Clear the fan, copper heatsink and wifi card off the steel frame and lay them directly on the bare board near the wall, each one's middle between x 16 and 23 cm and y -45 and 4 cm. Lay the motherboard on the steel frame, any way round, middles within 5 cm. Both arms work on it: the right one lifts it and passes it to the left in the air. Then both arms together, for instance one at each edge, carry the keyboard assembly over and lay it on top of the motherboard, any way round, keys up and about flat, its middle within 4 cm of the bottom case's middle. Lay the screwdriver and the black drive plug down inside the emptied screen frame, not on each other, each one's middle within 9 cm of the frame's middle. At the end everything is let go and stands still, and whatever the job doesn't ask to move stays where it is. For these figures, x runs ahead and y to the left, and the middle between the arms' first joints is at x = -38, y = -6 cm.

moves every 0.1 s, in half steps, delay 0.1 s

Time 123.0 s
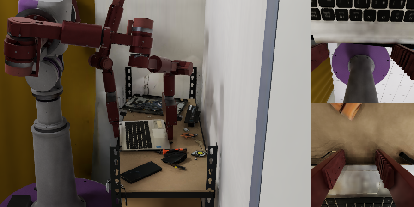C522 R516715689502600499508499400043e488604610 L460715699510599500508499400092e473560740

R498466500e502492488 L504466502
R498464500e502492488 L504464502e486464508
R496474500 L506472502e486472504
R496484502 L506482500
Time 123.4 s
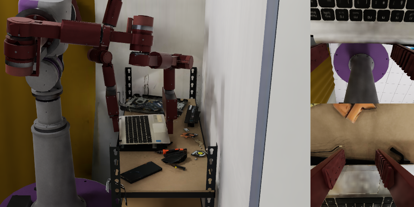C522 R516709689502600499508499400043e488602608 L460708699511599500508499400092e471555742

R496492502 L504492500
R496498500 L504496502
R496500500
R496500500
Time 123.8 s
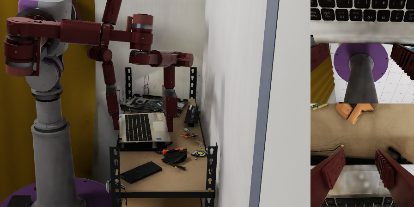C522 R516707689502600499508499400043e488601608 L460707699511599500508499400092e470553743

R496500500
R496500500
R496500502
R496500502
R494500506500504502500 L508500514500504498500
R492500510500508502500 L514500528500508498500
R494500520500520504500 L520500556500520500500
R498500532500530506500 L526500582500530498500
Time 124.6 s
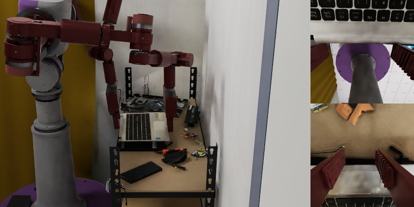C522 R516707690502600499502499400043e488601610 L461707703511599499502499400092e471552746

R496502544500538508500 L534498608502536498500
R492502550502542510500 L538498620502544498500
R488502554504544510500 L544498620502544504500
R486502556504544512500 L544498616502544510500e490462558
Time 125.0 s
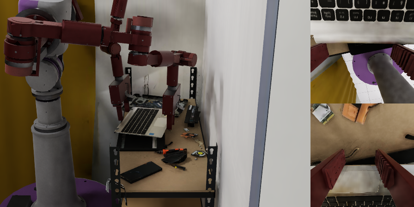C522 R516708698497600500473499404043e486605617 L468707726510599497472500404092e474547760

R484500556504544512500e486532536 L550496616504542510500e478462530
R480500560506546512500e486532530 L552496616506544508500
R478502562508546512500 L554496610508544508500
R476502566508546510500 L554498606508544510500
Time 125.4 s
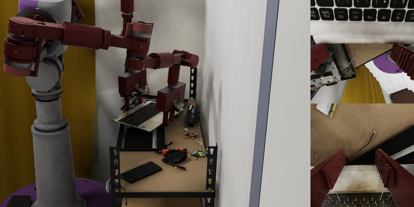C522 R514709708490599506442499419043e484610624 L478707751501600498442499419092e472541768

R474500568510544508500 L552498598510544510500
R472500572510546508500 L556498600512546510500
R470500574512546508500 L556498594514546510500
R468498580512546508500 L556498590516544508500
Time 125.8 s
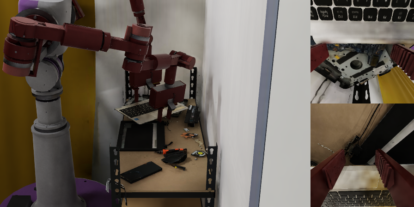C522 R509710721489598516418500443043e482613629 L490707774495600507418500443092e472542768

R472500580512542506500 L552500582514542506500
R472502582512538506500e484528524 L548504578514538506500
R478508570512530504500e482532524 L536510562512528504500
R482514560510522502500 L524516548510520504500
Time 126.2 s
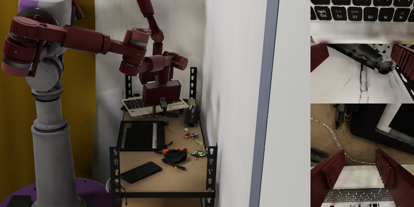C522 R504711736492596526405500470043e479618633 L502707792495598519405501470092e474546767

R490514542506512502500 L514518528506512502500
R494514530504506502500 L504520516504506502500
R498510518 L500514504
R496504512 L498510498e506506510
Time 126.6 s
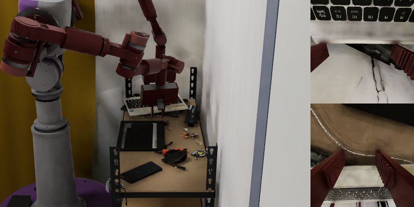C522 R503715742493595529403500477043e476621637 L505710798496597525402501478092e477551767

R498498510e496516498 L498504494e504500512
R498496508e496514496 L498502496
R496498508 L498502496
R498498506 L498500496
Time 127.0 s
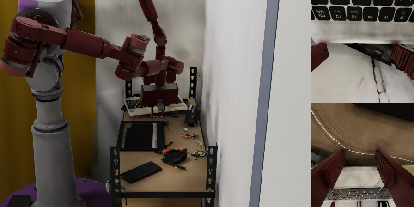C522 R503716743493595530403500478043e476623637 L505711799495597525402501478092e477551768

R498496508 L500500496
R498496508 L498502496
R496496508 L498500496
R496498506 L498500496
R498496502 L498500500
R500496498 L498500506
R502486486502498500500 L496488508
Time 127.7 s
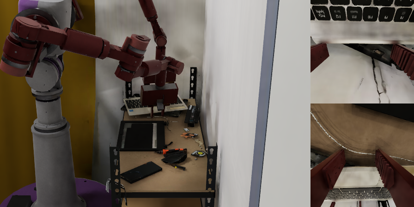C522 R503715743493595530402500478043e476623636 L505711799495597524402501479092e477551768

R506474474 L496476510
R510468446498482496500 L502452492
R516464422496466492500 L508432474
R520474398492450488500e526484428 L512426460
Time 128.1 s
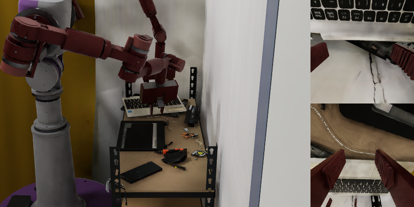C522 R502710737491595531405502468043e480621628 L504704797495597523402500478092e474546768

R522484380490436486500e524484424 L514426450
R523488372490432486500 L510446460
R525488374490432484500 L508466474
R523490372490434484500 L504484490e492486508
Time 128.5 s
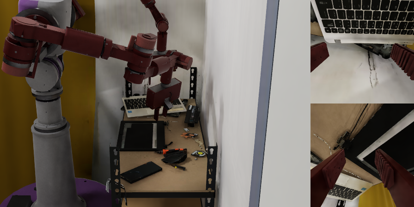C522 R507706712489597520432507427043e485617612 L506691789495597523402500479092e466537761

R523490372490434484500 L500496498e500494518
R523496376490442486500
R524500380492450488500
R522506382492454490500e500462422
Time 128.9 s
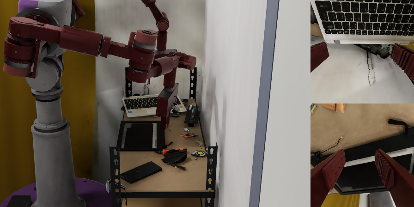C522 R511704686493599509475507404043e487610595 L505690788494597523402499478092e466536762

R522512384492460490500e496462424
R520510392494464492500
R520510396494466492500
R514508426496476494500 Le502496516
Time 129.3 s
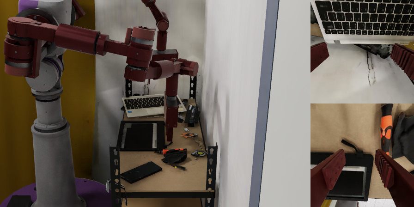C522 R515706663497600503506503400043e486605580 L505690788494597523402499478092e466536762

R510506454498486496500 Le502496518
R504502480500494498500
R500500494
hold
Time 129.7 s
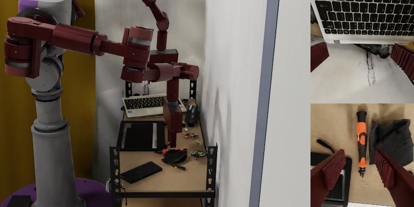C522 R517707654500600501516501401043e485603573 L505690788494597523402499478092e466536764

hold
hold
hold
hold
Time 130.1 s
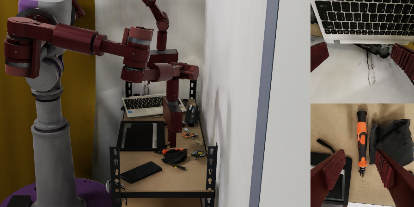C522 R517707654500600501516501401043e485603573 L505690788494597523402499478092e466536764

R500510498498498500490
R498522496498496500490
R496536496498494500495
R496546494498494500500
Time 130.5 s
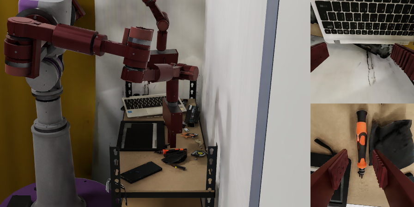C522 R517710653501600500519500402033e485604573 L505690788494597523402499478092e466536764

R496536498
R498522500
R500510500
hold
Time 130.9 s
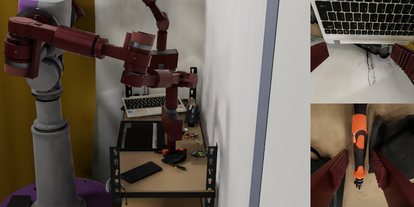C522 R516715653501600500520500402033e485607574 L505690788494597523402499478092e466536764

hold
hold
R500500500498500500467
R500500500500500500467
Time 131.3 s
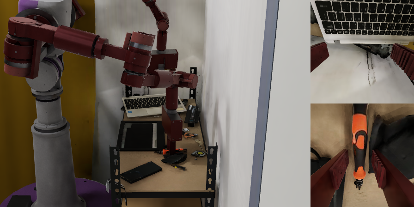C522 R516716653501600500520500402025e485607574 L505690788494597523402499478092e466536764

R500500500500500500485
R500500500500500500485
R500500500500500500485
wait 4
R500490500
R500478500
R488464518500494500490
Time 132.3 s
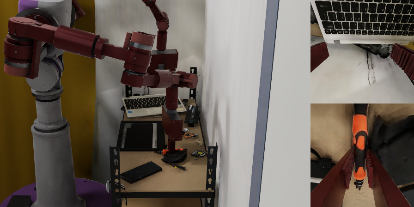C522 R516715653501600499520499402016e485607575 L505690788494597523402499478092e466536764

R478454534500490500490
R460458568500480500490
R446466592500472500490
R436478606502468500490
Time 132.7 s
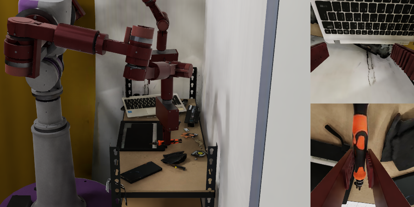C522 R510708662500600499530499405016e486603580 L505690788494597523402499478092e466536764

R436486608500468500490
R434500610500466500490e506498600
R432512610500464500490e500504604
R438524596500468500490
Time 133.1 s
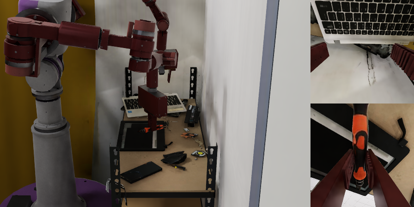C522 R496705686500600500553500415016e488604599 L505690788494597523402499478092e466536764

R444532588500474500490
R462538560500484500490
R476540536500492502490
R490528514
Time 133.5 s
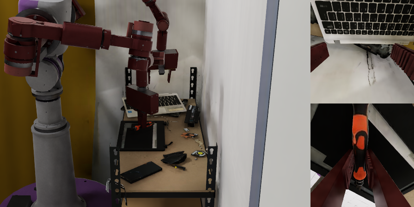C522 R487712701500600500566500425016e487608614 L505690788494597523402499478092e466536764

R496514506
R498506502
Re498514494
Re500512494
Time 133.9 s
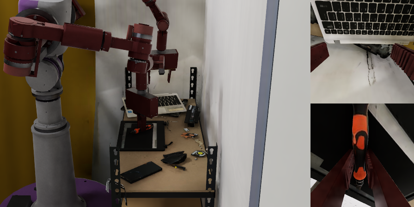C522 R486715702500600499566500425016e486610616 L505690788494597523402499478092e466536764

hold
hold
hold
R500500500500500498517
R500500500500500500517
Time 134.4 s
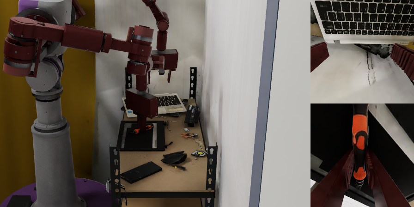C522 R486715702500600499566499425020e486612616 L505690788494597523402499478092e466536764

R500500500500500500508
hold
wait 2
R500488500
R502476500
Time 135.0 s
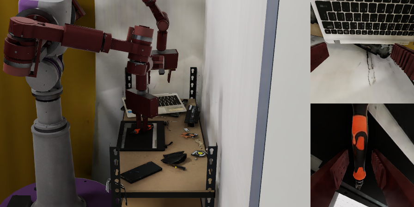C522 R486715702501600499566499425032e486611615 L505690788494597523402499478092e466536764

R512466478500512500500
R522458456502522500500
R544470418500538500500
R558486392500552500500
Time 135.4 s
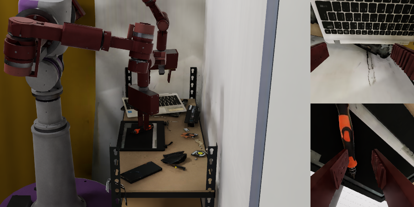C522 R489708696500600500557500418032e487608608 L505690788494597523402499478092e466536764

R563494378500556498500
R563496376500556500500
R563498376500558500500
R563498376500558500500
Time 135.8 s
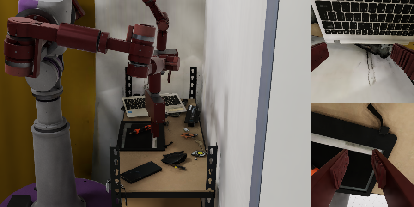C522 R504707667500600500512500401032e487604583 L505690788494597523402499478092e466536764

R560500382500550500500
R558504384500544500500
R556508388500538500500
R556512390500536500500e476482436
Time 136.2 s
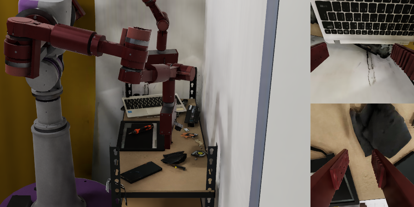C522 R515707643500600500479500402032e482602565 L505690788494597523402499478092e466536764

R552512396500532500500e476482446
R550510400500530498500
R536506430500522500500
R522504454500514500500
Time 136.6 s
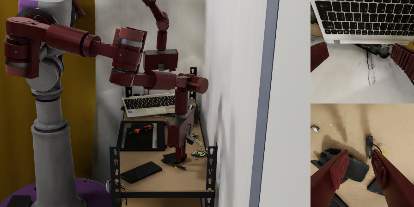C522 R525709625501600500460500408032e478600555 L505690788494597523402499478092e466536764

R508502480500506500500
R502502496
hold
hold
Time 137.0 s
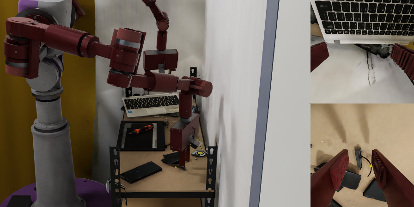C522 R527710621501600500456500410032e477600553 L505690788494597523402499478092e466536764

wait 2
R498508502500492500500
R496518506500486500500
R496530506498486500500
R494538506498486500500
R496526504500492500500
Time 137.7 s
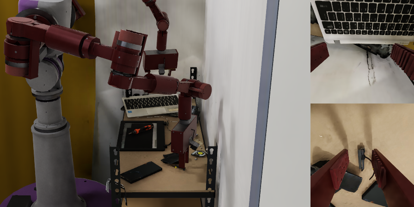C522 R526713622501600500464500407032e477601554 L505690788494597523402499478092e466536764

R498514502
R500506500
hold
hold
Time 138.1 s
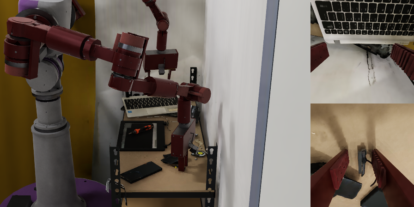C522 R526716623501600500466500406032e478603555 L505690788494597523402499478092e466536764

hold
R500500500500500500468
R500500500500500500468
R500500500500500500489
R500500500500500500493
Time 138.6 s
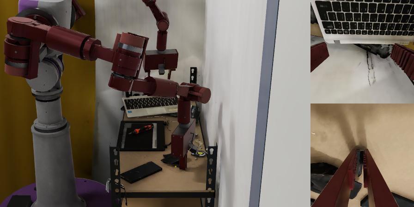C522 R526716623501600500466500406008e478603555 L505690788494597523402499478092e466536764

R500500500500500500493
R500500500500500500493
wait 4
R498488500
R498476502
R488462524
R474452546
R452458580
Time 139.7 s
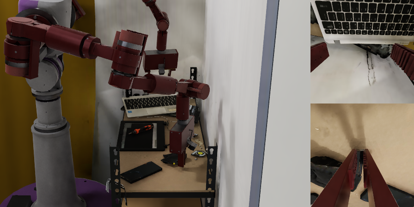C522 R524712625500600499466499406008e478601556 L505690788494597523402499478092e466536764

R438470606
R430480618
R430486616
R428500620e530496592
